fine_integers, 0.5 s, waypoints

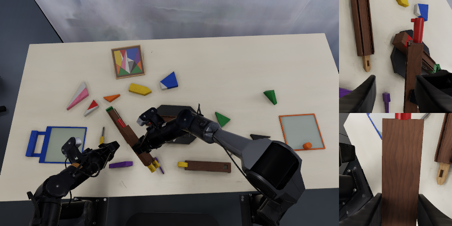R 204 109 132, -13 73 -67, 60 -48 -64, 34. L 188 196 168, 62 -42 -67, 26 -69 68, 39. Camera 7 6 907, 37 0 -93, -3 -100 -1
20352,10920,13239,-21707,-8048,-1879,3381,18750,19604,16766,23234,6349,6980,3881

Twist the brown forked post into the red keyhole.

17334,13631,13220,-21010,-8162,-1837,0,18744,19594,16764,23226,6356,6955,3841
